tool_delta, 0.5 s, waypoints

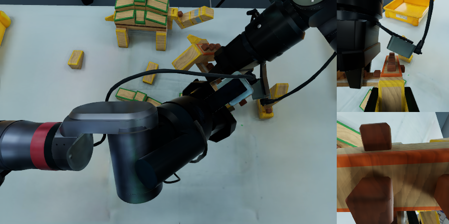R 119 463 230, -59 77 -24, -67 -63 -39, 32. L 117 419 146, 66 59 47, 54 6 -84, 31. Camera 623, 1 96 29, 100 -1 0

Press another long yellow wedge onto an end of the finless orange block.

R501501500500500500468 L500500503504500501469
